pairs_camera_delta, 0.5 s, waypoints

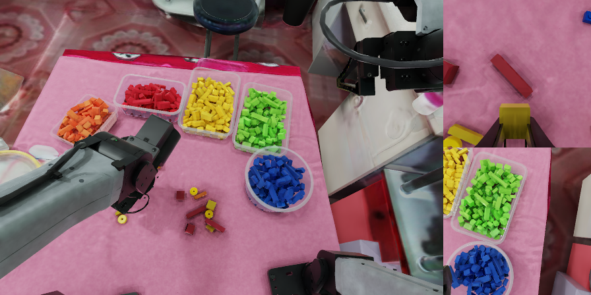R 232 -105 354, -14 -4 99, 99 -8 14, 98. L -213 81 509, -45 19 87, 50 -76 42, 17. Camera 560, 9 -45 -89

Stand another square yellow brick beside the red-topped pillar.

R: position x=+0 y=+0 z=+0 rotation rx=+0.1 ry=+0.0 rz=+0.0 | L: position x=+57 y=-13 z=-9 rotation rx=-2.2 ry=+20.0 rz=+37.1 grip=-6
